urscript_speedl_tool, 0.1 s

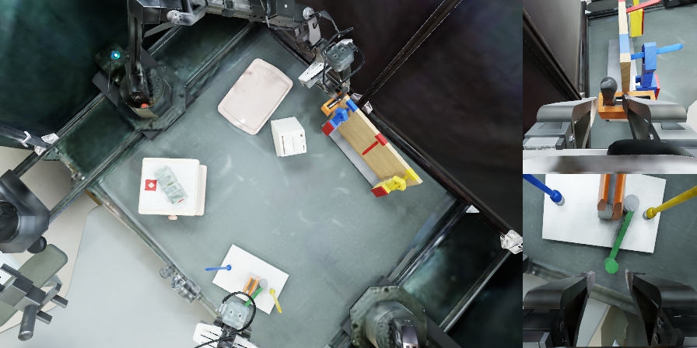R -60 802 -265, 19 96 23, 93 -10 -35, 34. L 217 746 329, 57 58 -58, -76 12 -64, 27. Camera 885, 0 99 14, 100 0 0

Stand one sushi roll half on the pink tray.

speedl(in_tool([0.000, 0.000, 0.000, 0.00, 0.00, 0.00]), a=5) # right
rq_move(113) # right
speedl(in_tool([0.001, 0.006, -0.097, 0.00, 0.00, 0.00]), a=5) # left
rq_move(139) # left
